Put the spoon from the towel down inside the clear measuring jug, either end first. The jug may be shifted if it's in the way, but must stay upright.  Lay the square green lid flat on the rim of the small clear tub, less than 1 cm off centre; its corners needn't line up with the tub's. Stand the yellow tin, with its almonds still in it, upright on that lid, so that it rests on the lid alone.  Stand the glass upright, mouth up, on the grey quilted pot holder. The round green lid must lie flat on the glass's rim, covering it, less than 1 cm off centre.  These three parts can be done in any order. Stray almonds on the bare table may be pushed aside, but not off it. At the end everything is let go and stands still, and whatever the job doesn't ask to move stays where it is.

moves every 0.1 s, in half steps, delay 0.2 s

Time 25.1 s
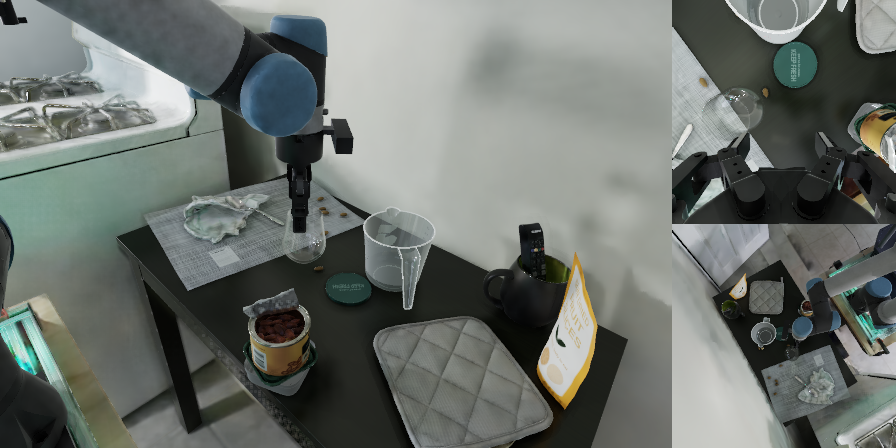C533 R488591395499600500512500401075

R506498578500480500500
R502498547500488500500
R502498525500494500500
R500498515
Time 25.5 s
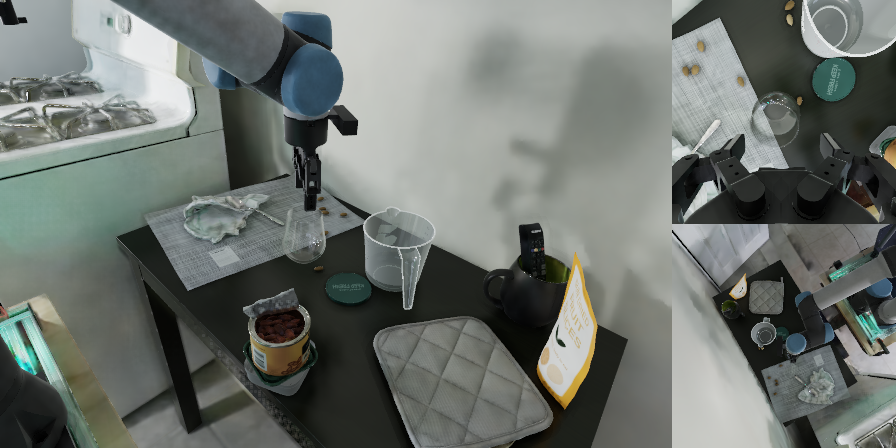C533 R490591410499600500526500403084

R499498509
R500498506
R500498504
hold
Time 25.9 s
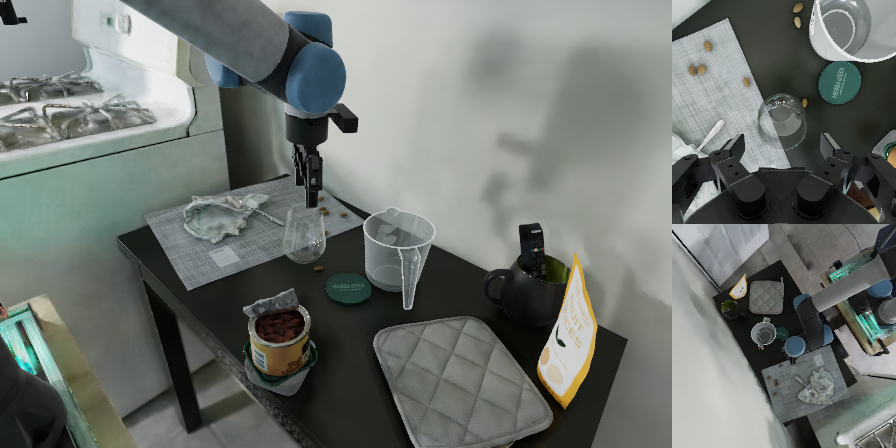C533 R490591412499600500527500404085

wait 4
R501510497
R500518496
R500544496
R500566494
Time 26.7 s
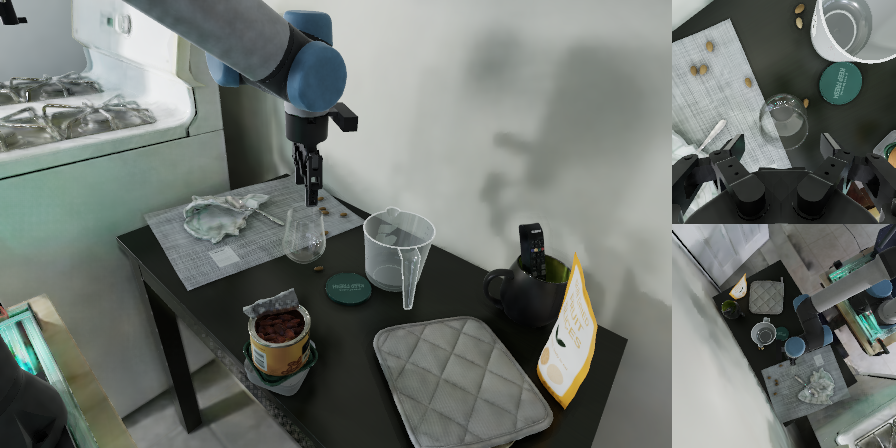C533 R490591413499600500528500404085

R500576494
R500578496
R500570496
R500560496
